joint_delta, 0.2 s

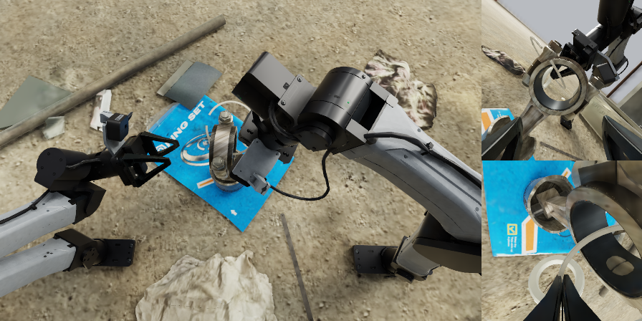R joints 57 115 128 -80 -1 -98, 238 -21 260, 19 34 -92, 38 84 39, 3. L joints -24 72 18 67 56 -53, 213 155 258, 17 -98 13, -76 -4 65, 72. Camera 54 -4 717, 30 2 -95, 2 -100 -2

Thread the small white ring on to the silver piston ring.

R453521497496350480497 L500500500500500500501
